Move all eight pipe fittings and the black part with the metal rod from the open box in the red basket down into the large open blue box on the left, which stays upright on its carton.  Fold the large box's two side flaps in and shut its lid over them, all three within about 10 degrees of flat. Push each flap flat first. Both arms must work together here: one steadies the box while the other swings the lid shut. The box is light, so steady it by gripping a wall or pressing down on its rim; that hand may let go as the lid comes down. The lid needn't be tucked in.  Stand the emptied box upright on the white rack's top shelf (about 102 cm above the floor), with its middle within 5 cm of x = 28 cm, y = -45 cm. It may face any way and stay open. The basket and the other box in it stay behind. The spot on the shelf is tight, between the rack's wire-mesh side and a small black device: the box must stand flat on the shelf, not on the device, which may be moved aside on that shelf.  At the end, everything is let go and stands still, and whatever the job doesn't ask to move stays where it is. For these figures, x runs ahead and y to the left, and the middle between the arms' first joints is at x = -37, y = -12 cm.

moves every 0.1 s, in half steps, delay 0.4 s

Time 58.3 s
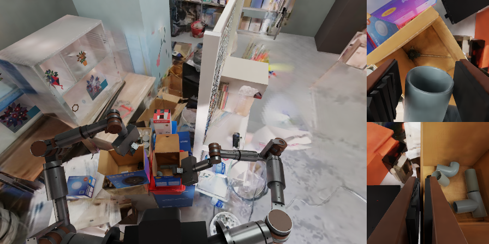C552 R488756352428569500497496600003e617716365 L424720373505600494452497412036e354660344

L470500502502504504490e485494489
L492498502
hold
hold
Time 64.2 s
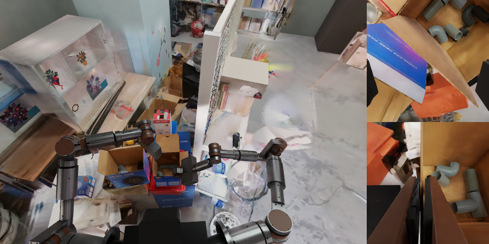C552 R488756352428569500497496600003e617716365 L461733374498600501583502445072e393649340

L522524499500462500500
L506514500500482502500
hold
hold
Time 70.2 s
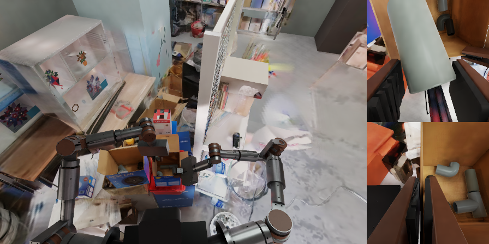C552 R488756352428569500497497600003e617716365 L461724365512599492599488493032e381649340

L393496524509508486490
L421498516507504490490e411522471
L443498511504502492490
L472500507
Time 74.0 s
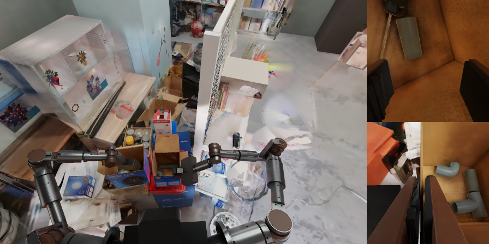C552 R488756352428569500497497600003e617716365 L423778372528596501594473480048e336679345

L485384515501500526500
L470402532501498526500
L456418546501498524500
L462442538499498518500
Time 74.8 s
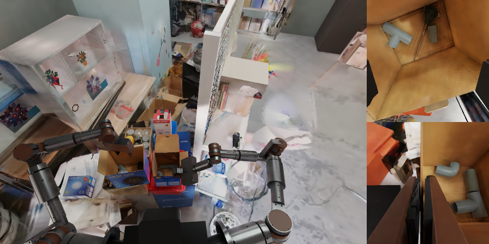C552 R488756352428569500497497600003e617716365 L414734381504600500598496481072e345657339

hold
R510504499500500508498
R520510499501500516498
R532524502501502526498 L522500495500498500500
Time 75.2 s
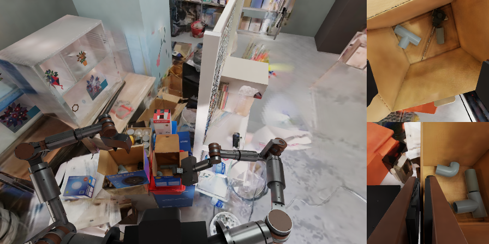C552 R488756352428569500497497600003e618717364 L412733382501600500598499481072e347655339

R538532498498502534498 L546500492
R542542500496502536498 L575500490500494500500
R540544500496500538498 L595500485500492500500
R564534501495502518498 L605502483500494502500
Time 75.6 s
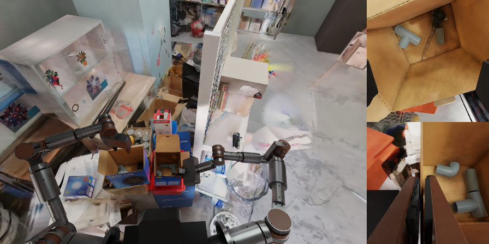C552 R491756352419558501496494600003e627722359 L413733382501600500598499481072e350654340

R586522502494504500498 L609502484500492502500
R514504503 L611502482500492502500
R438506497 L613502480500494502500
R438486493503498482498 L611502482500492500500
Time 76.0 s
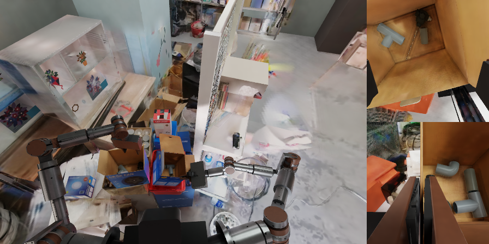C552 R502765352408538500498496600003e643733347 L432732379500600500599500487072e365652342

R460470494504498466498 L611502482502492502500
R462458502508498464498 L605504483502492502500
R458464498506498462498 L599508483500494500500
R462472498505498472498 L563524487500496500500
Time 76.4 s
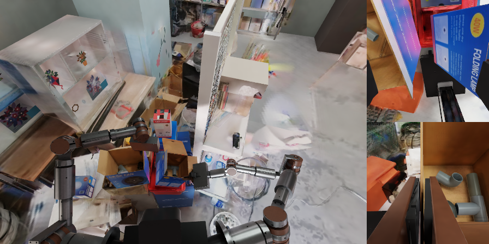C552 R498766351411545500499499600003e640730349 L457732376500600500600500494072e388651342

R468478498505498482498 L528536493500496502500
R484490499501500490498 L508522498
R492494498e488484505 L502506500
hold
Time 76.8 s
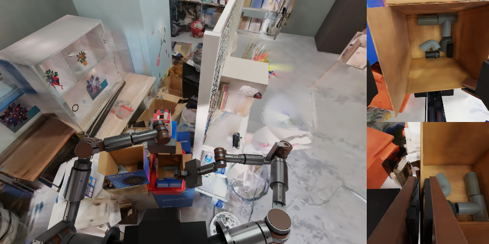C552 R490759351427568501497495600003e622717363 L477736372500600500600500499072e406654340

hold
hold
hold
L500512494500482500500
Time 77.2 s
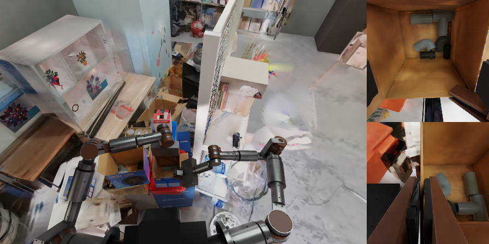C552 R489758351429570501497495600003e617713365 L477738372499600499600501500072e408656340

L499524490502464500500
L497540486502444500500
L495550480502426500500
L493568482502432502500
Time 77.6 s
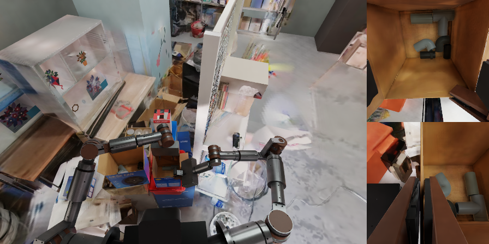C552 R489758351429570501497495600003e617713365 L477738372499600500600501506072e409656340

L493582486504442502500
L494594492502470500500
L494602500
L494588500
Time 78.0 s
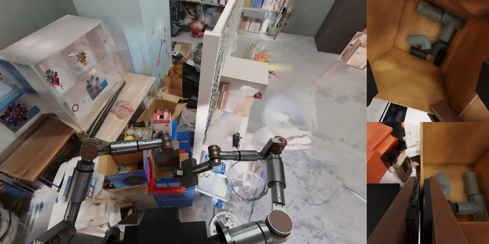C552 R489758351429570501497495600003e617713365 L477749369499600501585500553072e410655339

L496568498
L490564493489500509500e513560523
L483564487481500515500e519580527
L487560483481500513500
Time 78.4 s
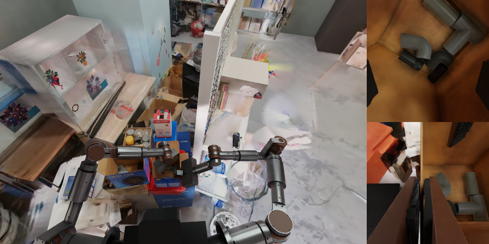C552 R489758351429570501497495600003e617713365 L476770368499600501577500564072e413662341

L485550485483500515500
L492528492489500509500
L498508496
hold
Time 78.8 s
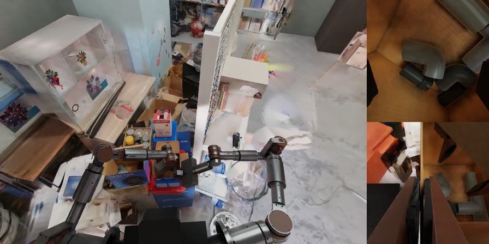C552 R489758351429570501497495600003e617713365 L473783367491599491576513563072e417673345

hold
hold
L502516500502500500500
L502530498
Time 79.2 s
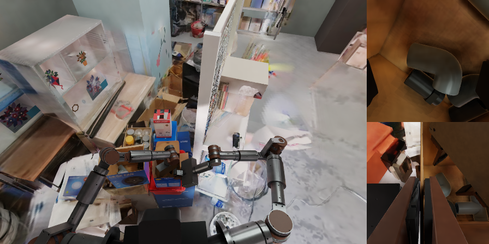C552 R489758351429570501497495600003e617713365 L472787365486598487576519563072e420680345

L500534496
L498534496
L498530496
L498528496e491530512
L498518498502498500460e489522509
R498496500 L500508496500498500460
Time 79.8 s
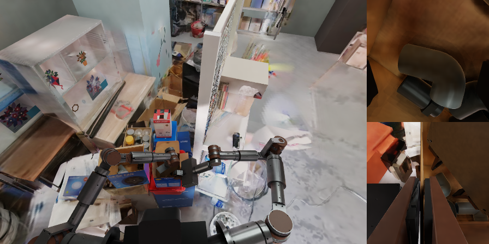C552 R489758351429570501497495600003e617713365 L472793365486598487576519563072e421683346

L500500498500500500460
L500500500500500500460
L498500500500500500460
hold
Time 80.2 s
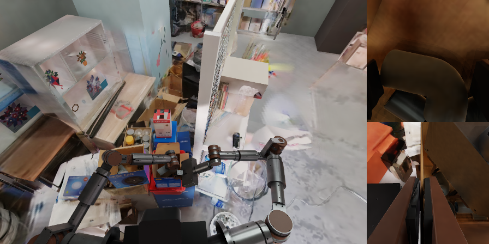C552 R489758351429570501497496600003e617713365 L473796365486598488576518563063e420686347

hold
hold
hold
L500492502
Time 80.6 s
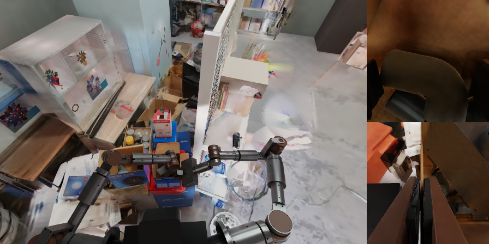C552 R489758351429570501498496600003e617713365 L473796365487598489576518563063e420686347

L500484502
L500466504
L498450504
L502438504502498504490
L508430502502494508490e507480490
L510418501502494508490e509478488
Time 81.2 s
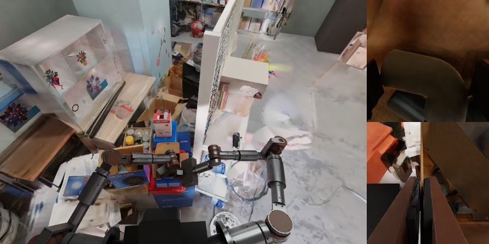C552 R489758351429570501497495600003e617713365 L472793365486598488576518563063e420684347

L510412499502496508490
L510396501
L508386498
L504380500
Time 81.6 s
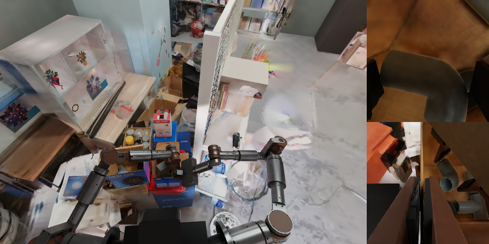C552 R489758351429570501497495600003e617713365 L472778365481598488572522565063e420677345

L504380500500502498490
L492382502500514496490
L480384505502522496490
L438424507502524496490
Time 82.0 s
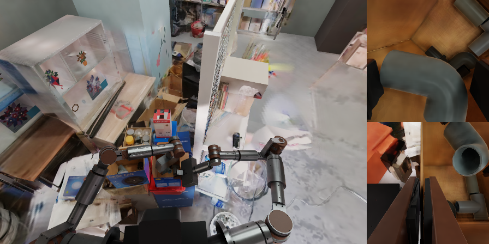C552 R489758351429570501497495600003e617713365 L474754364479597489571524566063e420667340

L402464505502526494490
L380482506500524496490
L380492504500522496490
L380496504502520496490
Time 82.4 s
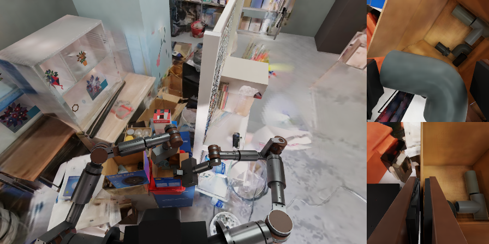C552 R489758351429570501497495600003e617713365 L468732364480598492581521555063e411656338

L380498506502520496490
L380498506500522496490
L380498504500522496490
L386500504500520496490
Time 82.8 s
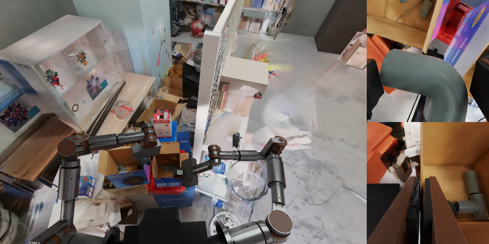C552 R489758351429570501497495600003e617713365 L441730365481598496590519540063e383649340

L390500502500518496490
L418498502500514496490
L444500501500508498490
L474500501
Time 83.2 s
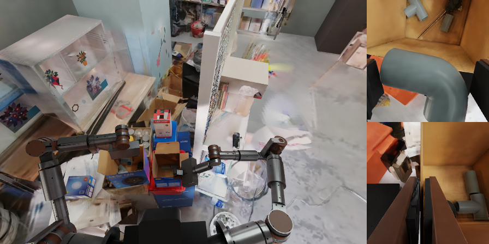C552 R489758351429570501497495600003e617713365 L416730366484599500596516523063e357650339

L494500502
hold
hold
hold
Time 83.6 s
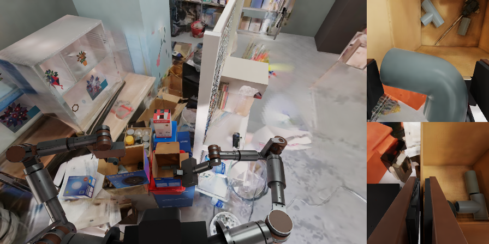C552 R489758351429570501497495600003e617713365 L403730366486599501598514516063e343654336

L500526500
L500554500
L498588498
L500612498
L498624496
L496626496
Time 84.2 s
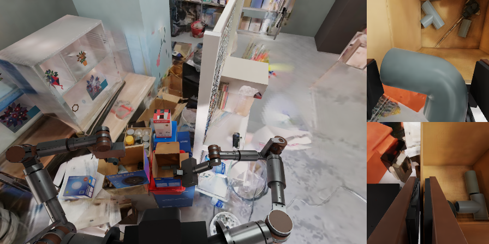C552 R489758351429570501497495600003e617713365 L403735367485599502598514515063e342657337

L496628496
L496628496
L498622496
L498616496
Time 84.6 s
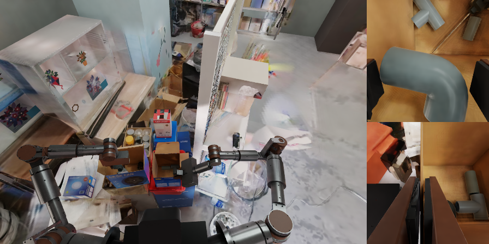C552 R489758351429570501497495600003e617713365 L403760367486599502598514516063e342668343

L496592496
L496566496
L498550498
L498540498
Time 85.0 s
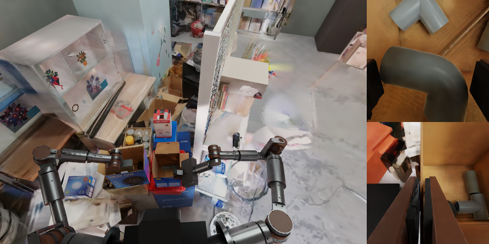C552 R489758351429570501497495600003e617713365 L403787367486599502598514516063e344681349

L498520498500500500514e496524502
L500504498500500500510e494514500
L502502498500500500505
hold
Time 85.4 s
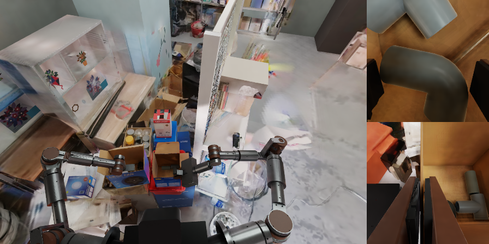C552 R489758351429570501497495600003e617713365 L403798367486599501598514516063e346688351

hold
hold
hold
L500476500
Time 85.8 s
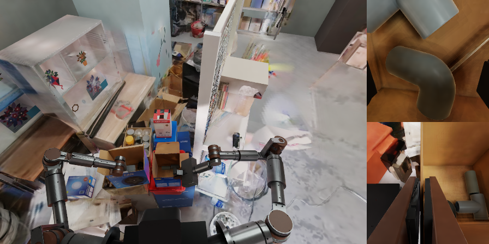C552 R489758351429570501497495600003e617713365 L403799367486599502598514516073e346690351

L500452500
L502420502
L500396502
L502384504
L504382504
L504380504500500496500
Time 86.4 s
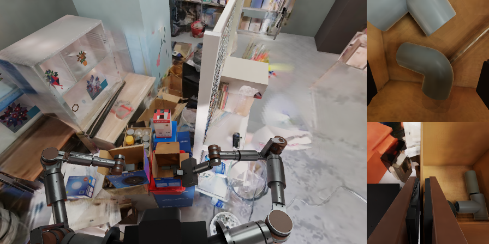C552 R489758351429570501497495600003e617713365 L403790366485599501598515516073e345684350

L502380504500500494500
L509384516501500490500
L517388529501500484500
L525408551501500484500
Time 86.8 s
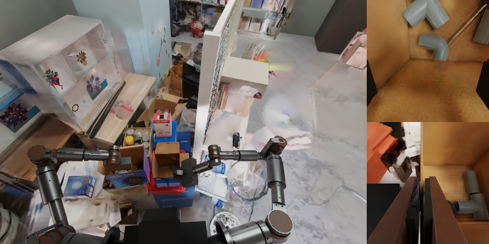C552 R489758351429570501497495600003e617713365 L403764366486599501598514515073e341671345

L534426570499500486500
L529450558499500490500
L522468541500500492500
L509486518
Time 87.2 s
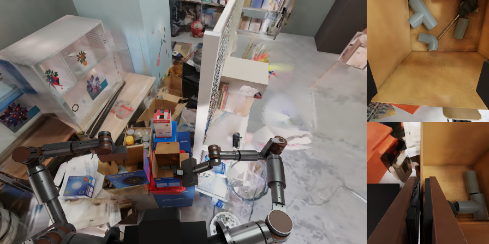C552 R489758351429570501497495600003e617713365 L405741373496600501599504515073e340663340

L502498504
hold
hold
hold
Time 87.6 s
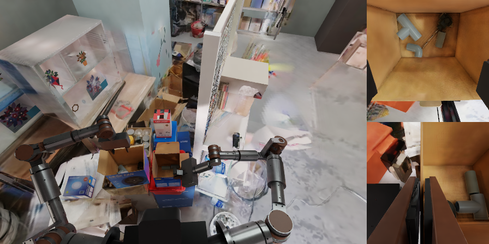C552 R489758351429570501497495600003e616712365 L410733382502600500599498515073e343661341

R510496501501500490498
R518492499501498482498
R528486497501498472498 L524500495
R542488496502500464498 L546500492
R542490494502500462498 L575500490
R544494494502500462498 L597500487500502502500
